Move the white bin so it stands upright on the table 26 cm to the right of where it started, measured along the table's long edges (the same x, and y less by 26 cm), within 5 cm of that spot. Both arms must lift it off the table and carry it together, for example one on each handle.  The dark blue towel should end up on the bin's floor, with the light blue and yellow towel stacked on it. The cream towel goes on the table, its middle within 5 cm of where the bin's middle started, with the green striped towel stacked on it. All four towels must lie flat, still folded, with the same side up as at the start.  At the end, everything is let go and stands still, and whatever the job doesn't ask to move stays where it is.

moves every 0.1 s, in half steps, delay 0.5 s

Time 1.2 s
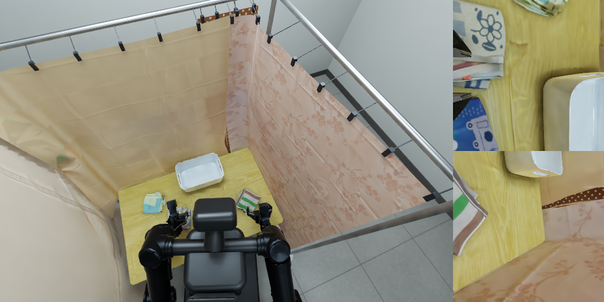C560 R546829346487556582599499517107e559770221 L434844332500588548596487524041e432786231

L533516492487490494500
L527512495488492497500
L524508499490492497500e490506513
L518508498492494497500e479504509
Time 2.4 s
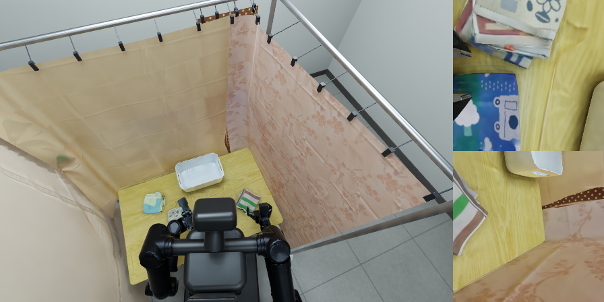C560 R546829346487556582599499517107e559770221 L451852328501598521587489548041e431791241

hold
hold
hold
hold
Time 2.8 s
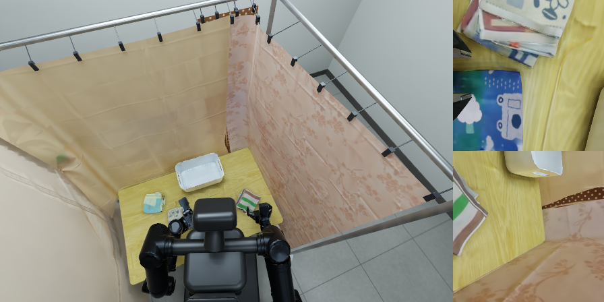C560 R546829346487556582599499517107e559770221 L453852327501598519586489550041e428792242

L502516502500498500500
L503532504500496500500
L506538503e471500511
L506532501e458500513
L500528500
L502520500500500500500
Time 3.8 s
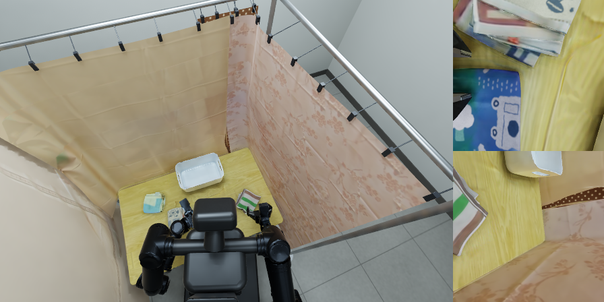C560 R546829346487556582599499517107e559770221 L454860328501598519585490552041e420792244

L500512498
L500514498e479498509
L500514496e474498511
L498510496500502502460
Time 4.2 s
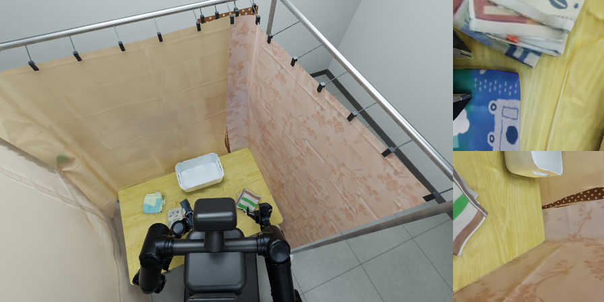C560 R546829346487556582599499517107e559770221 L453863328501598519585490552041e416792246

L498506496500500500460
L493508491498500502471
L494508487498500502485
L494506487498500502492
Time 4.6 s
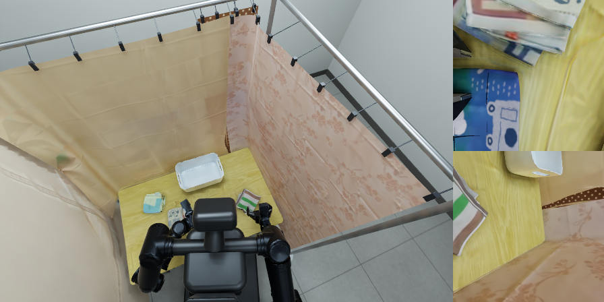C560 R546829346487556582599499517107e559770221 L454865328501598519584489552041e415792247

L494504487496500502492
L494506487496500502492
L495506489
L495506491
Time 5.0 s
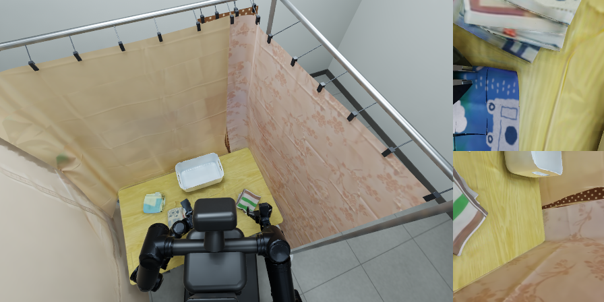C560 R546829346487556582599499517107e559770221 L454864329501598520585488552009e413792248

L495506491
L495506491
L497506492
L497506492
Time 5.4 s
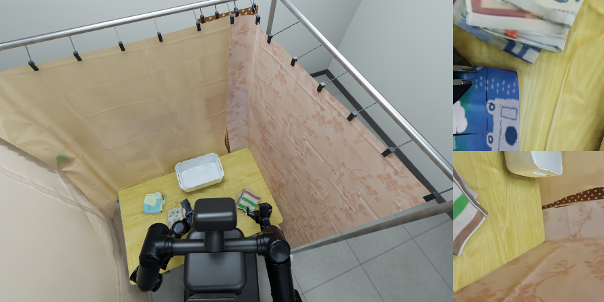C560 R546829346487556582599499517107e559770221 L454864329501598520584488552009e413791248

L495506491
L497506492
L497506492
L497506492
L497504494
L497504494
L497506492
L497490494500500498492
L497476496503502494492
L496450502507502489492
L499430508512500483492
L497408510515500478492
L497394508517502474492
L493384511519502474492
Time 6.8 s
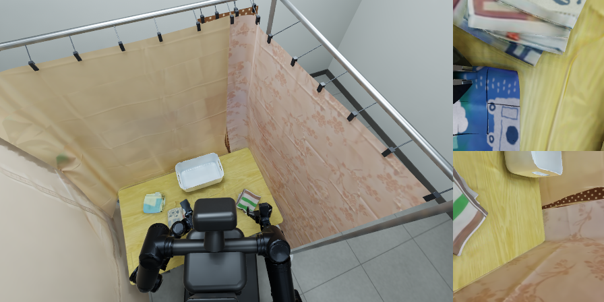C560 R546829346487556582599499517107e559770221 L454863328502598519584488552009e412791247

L495382509517500474492
L495382511517500474492
L495382511519500474492
L493382511519500474492
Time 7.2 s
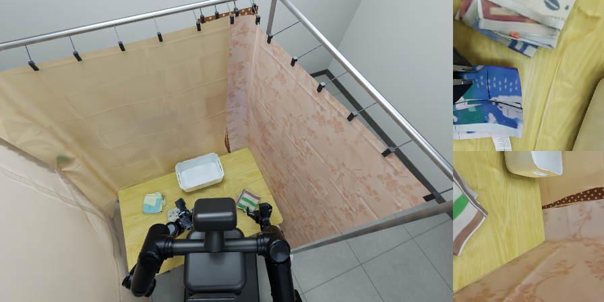C560 R546829346487556582599499517107e559770221 L454848329516595527582472550009e406786242

L493384509517502474492
L494386513517502476492
L496386520519500478492
L502394534516502482492
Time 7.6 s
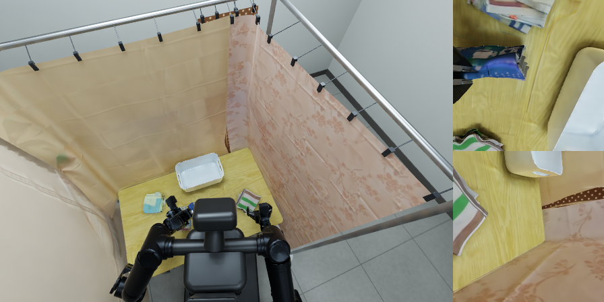C560 R546829346487556582599499517107e559770221 L454825331535586537574451545009e399779237

L506404549514502486492
L511426562511504493492
L516446564506504499492
L517460558504506500492
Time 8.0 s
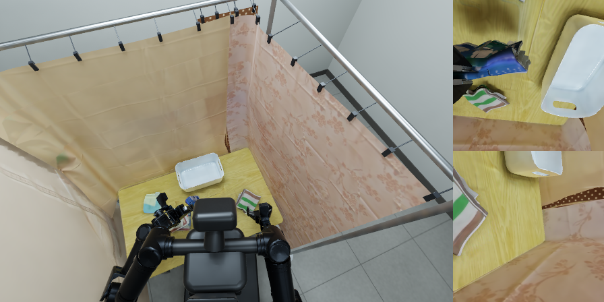C560 R546829346487556582599499517107e559770221 L454801333551573546563432538009e393774235

L521472561502506502492
L522484569499504506492
L526486572499506508492
L525490574499506510492
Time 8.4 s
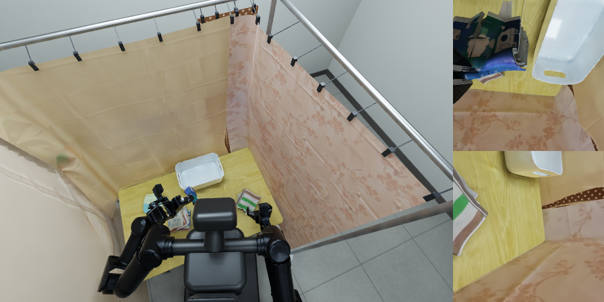C560 R546829346487556582599499517107e559770221 L455785342557565549558425533009e387776246

L525494574499506510492
L525496574499506512492e494478612
L518494549499504506492e485470575
L514496548499504508492
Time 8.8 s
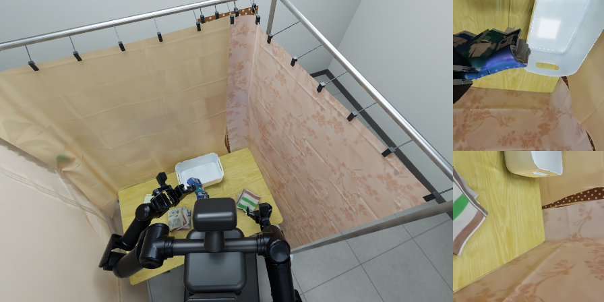C560 R546829346487556582599499517107e559770221 L458782355556568547561427532009e382778267

L519502561497504512492
L525500574497506512492
L520494549499504506492e504472563
L518496549499504506492e503464561
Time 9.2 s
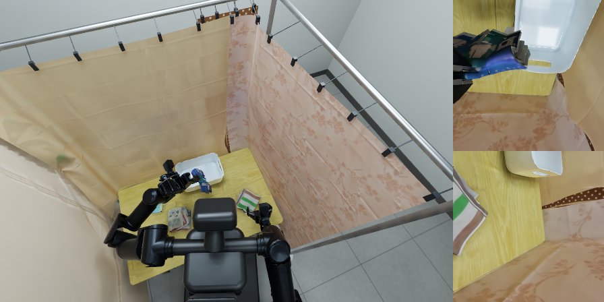C560 R546829346487556582599499517107e559770221 L462782368553573543567433532009e382777288

L517502560497504512492
L524502571495504511492
L520496547497504506492e515468556
L517502546499504508492e512462552
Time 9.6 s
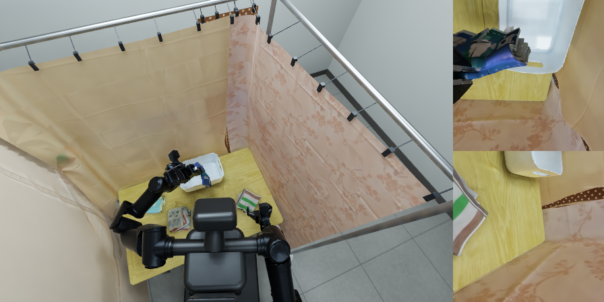C560 R546829346487556582599499517107e559770221 L465783379549578539572439532009e385774302

L515512560496504514492
L524514569497504512492
L523524563497504510492
L519538557497504512492e534464550
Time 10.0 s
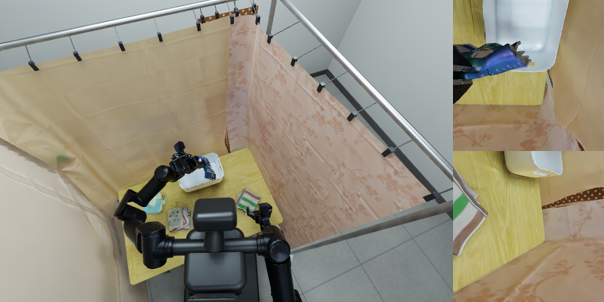C560 R546829346487556582599499517107e559770221 L469785390544582535577445532009e389769315

L517536544497504510492e525464541
L510542533497504508492
L509558525497502506492
L508564519497502506492
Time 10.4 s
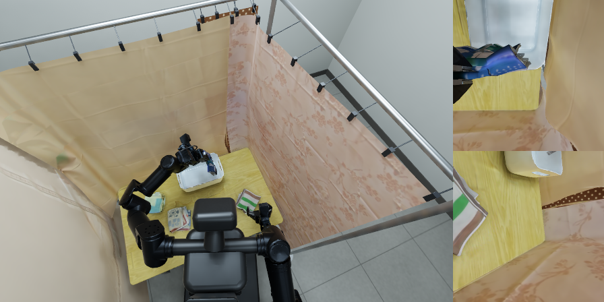C560 R546829346487556582599499517107e559770221 L472788401538587532582452531009e395764326

L507564509498504504492
L505568505500502504492
L504574500498502504492
L506550497
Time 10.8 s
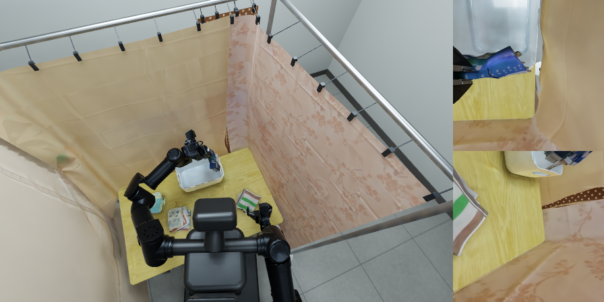C560 R546829346487556582599499517107e559770221 L474797410534590529585458531009e400760332

L502548498
L504560500500502502492
L503550494
L495546491498500504492
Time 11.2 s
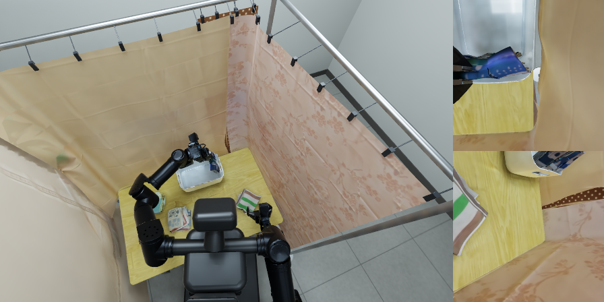C560 R546829346487556582599499517107e559770221 L474811412531591528587461530009e404761334

L483554492500500504492
L475570487497500506492
L464564484497500510492
L454558480495500511492
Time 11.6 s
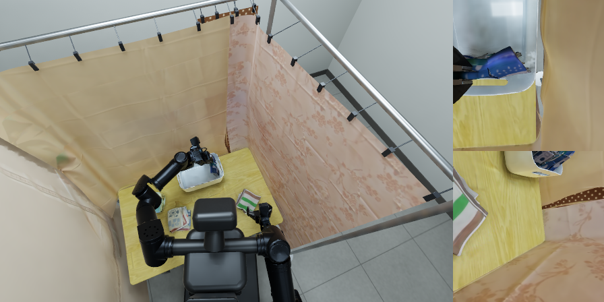C560 R546829346487556582599499517107e559770221 L474822412530592526588463530009e407763333

L462542483495502507492
L458538485497500510492
L450540484497500512492e492514485
L452538482497500512492e494514485
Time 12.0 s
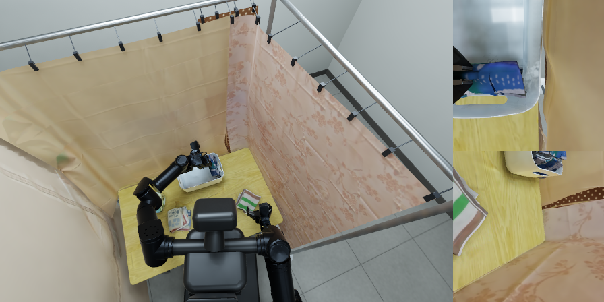C560 R546829346487556582599499517107e559770221 L470833411526593526590467530009e407765332

L454538482495498509492
L450540482495500511492
L446542481496500514492
L448542482496500514492
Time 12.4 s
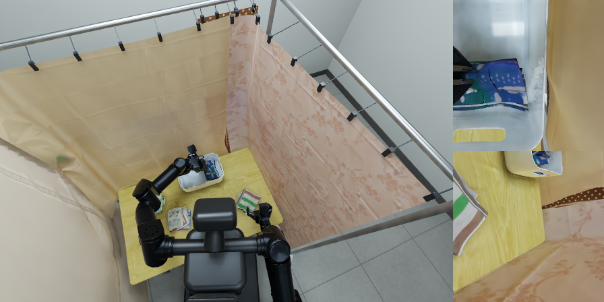C560 R546829346487556582599499517107e559770221 L461842408519595523592475530009e406766331

L452540482495500511492
L458534483495500509492
L467524488497500508492
L475522491499500506492
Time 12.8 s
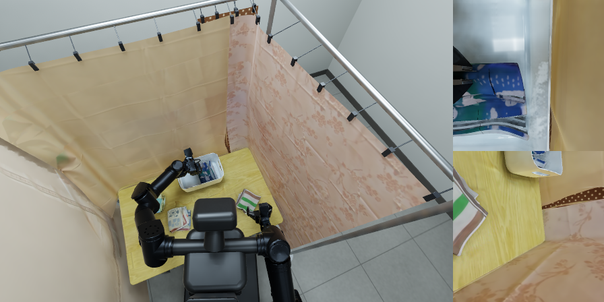C560 R546829346487556582599499517107e559770221 L451849404510597520594484531009e404768329

L481520492499500506492
L483518492497500506492
L487514494
L492510497500500504492
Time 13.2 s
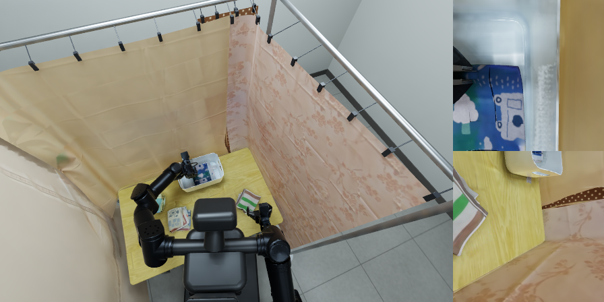C560 R546829346487556582599499517107e559770221 L442856401502598517595492531009e403769328

L494508497
L494508497
L492510497498500502492
L490510497
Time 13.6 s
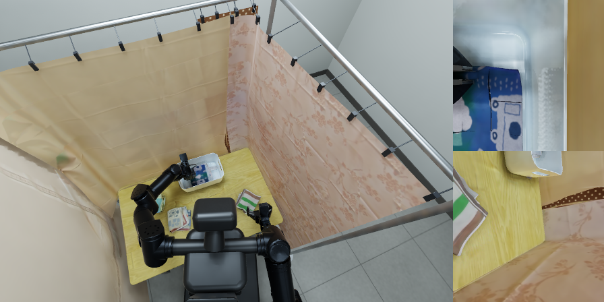C560 R546829346487556582599499517107e559770221 L437860399498599516595497532009e403769327

L496506498
hold
hold
hold
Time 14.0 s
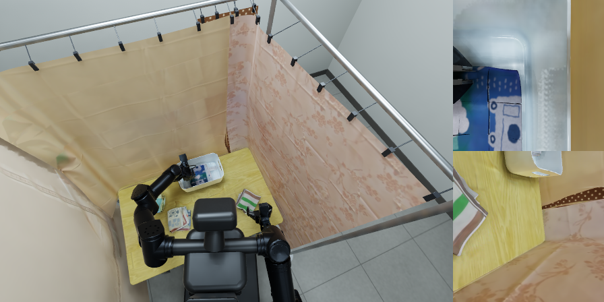C560 R546829346487556582599499517107e559770221 L436862399496599515595498532009e403769327

hold
L500502500500502502520
L500502500500500502520
L502500500500500500517
L504500498500500500505
L504500498
hold
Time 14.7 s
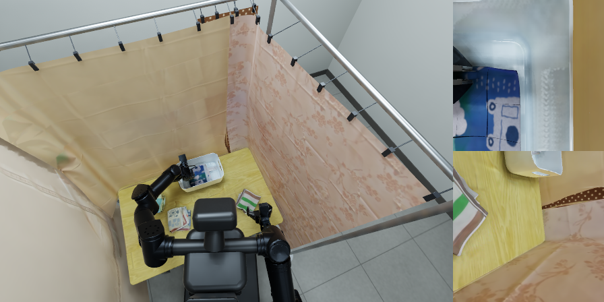C560 R546829346487556582599499517107e559770221 L435863399496599515595499532010e404769327

hold
L502478500
L502456500
L497426506
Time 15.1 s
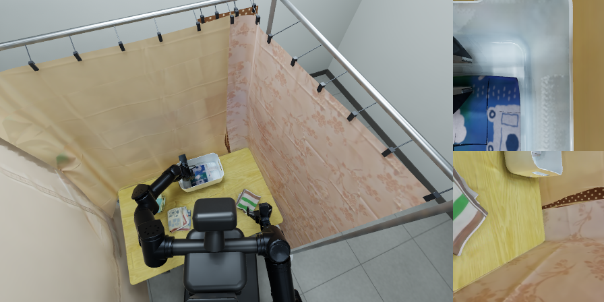C560 R546829346487556582599499517107e559770221 L434863399495599515595500532027e404769327

L495408505
L497394510
L497390512
L497396512
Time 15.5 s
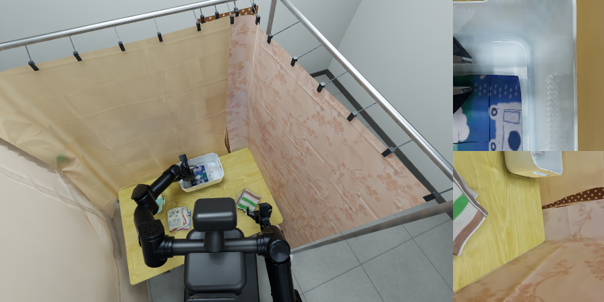C560 R546829346487556582599499517107e559770221 L435861398495599514595501532027e403769327

L497404510
L497442508
L497476510
L495494505
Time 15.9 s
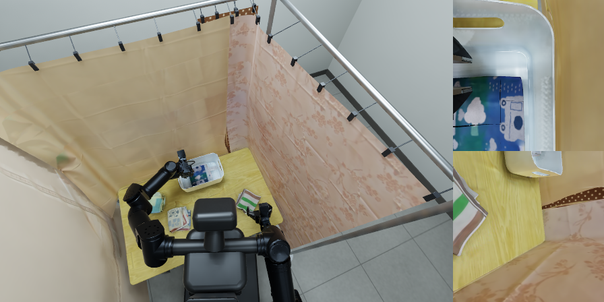C560 R546829346487556582599499517107e559770221 L435844397495599513595501532027e396765325

L496494503
L495494505
L495494505
L496496503
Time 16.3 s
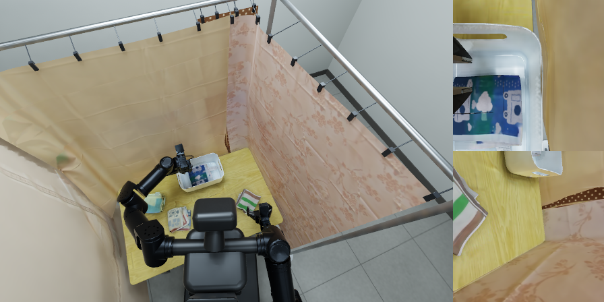C560 R546829346487556582599499517107e559770221 L435830398495599514595500531027e392762325

L496498502
hold
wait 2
L475500487500504498513
L453502474500506498513
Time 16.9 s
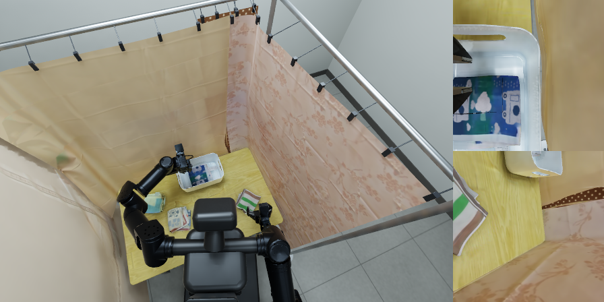C560 R546829346487556582599499517107e559770221 L435829398495599515595500531027e391761325

L434506464500508498509
L438506460500510496500
L432504462500508498500
L457504475
L457506475498506498500
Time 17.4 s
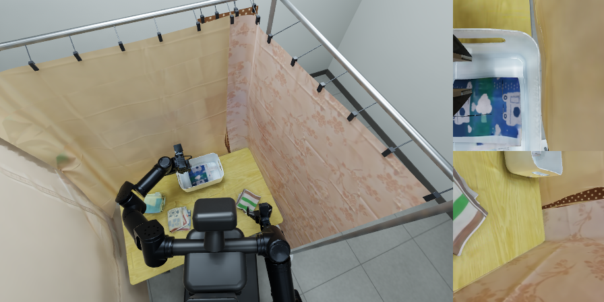C560 R546829346487556582599499517107e559770221 L432829397496599515595499530034e389761323

L452506466498508496500
L430506461500506500500
L455504472
L455508472500506498500
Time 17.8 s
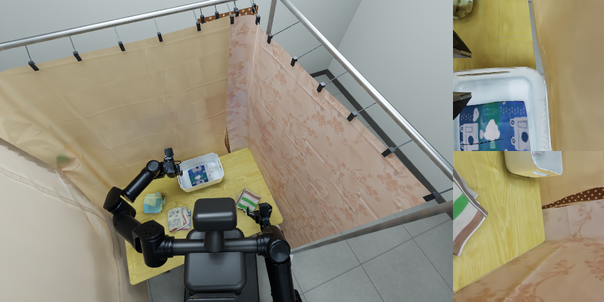C560 R546829346487556582599499517107e559770221 L419829391498599516597498525040e380757316

L450512468500510496500
L432514460498508498500
L455508470
L455514472498504500500
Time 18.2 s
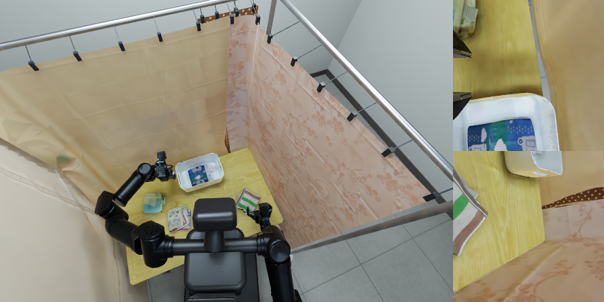C560 R546829346487556582599499517107e559770221 L409830385500599516598496521040e374754310

L450520468500508498500
L436524460498508498500
L455516470
L459522473498504498500
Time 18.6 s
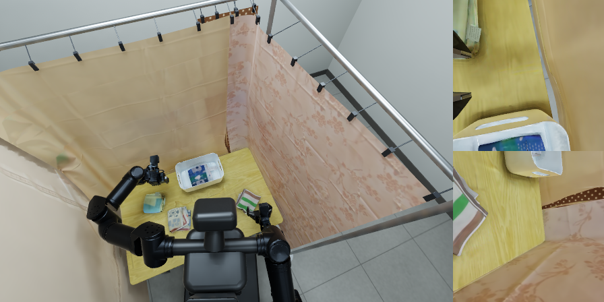C560 R546829346487556582599499517107e559770221 L398831379503599516599494515040e369750304

L451532470500508498500
L436538460498506500500
L459528469
L461530471498504500500
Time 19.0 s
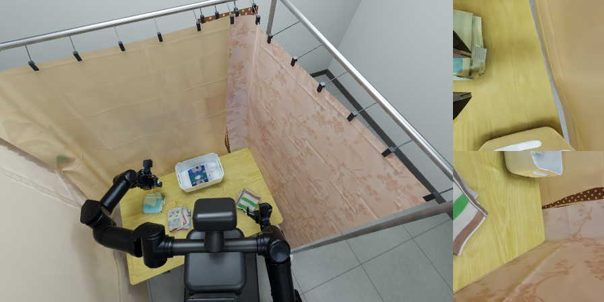C560 R546829346487556582599499517107e559770221 L388834374505598517599493511040e366747299

L457538471498506498500
L450540466498504498500
L461534471498504498500
L469528474
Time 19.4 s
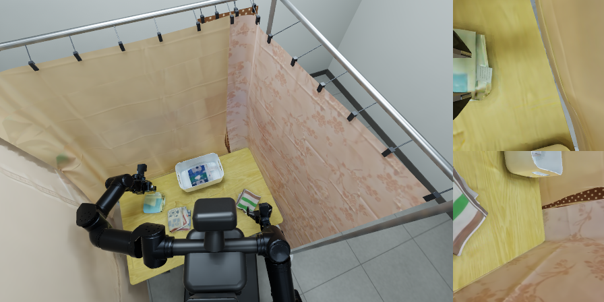C560 R546829346487556582599499517107e559770221 L379840369507598517599492506040e364745296

L476522479498502500500
L478518481
L482516486498502500500e501510492
L486514486e503512494
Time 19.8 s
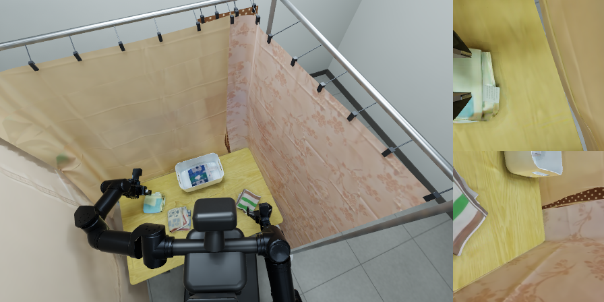C560 R546829346487556582599499517107e559770221 L371846365509598517599490502040e363744294

L495512489
L495512491498502498500
L495510493
L495510493
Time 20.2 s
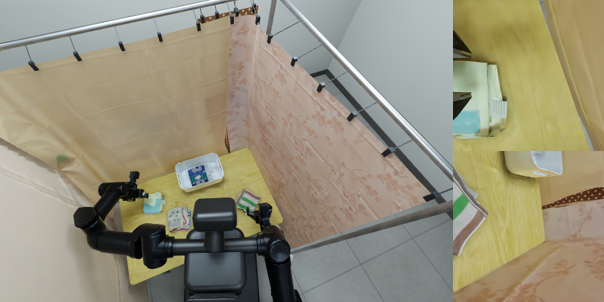C560 R546829346487556582599499517107e559770221 L365849362509598516600490500040e363745293

L493510491
L497508492
L499506494
L500504496
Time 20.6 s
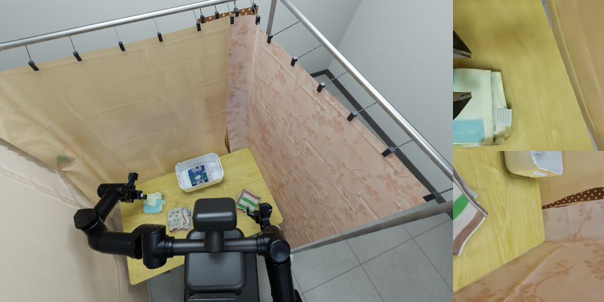C560 R546829346487556582599499517107e559770221 L363851360510598516599490499040e363746292

L500504496
L502504496
L502504496
L502502496
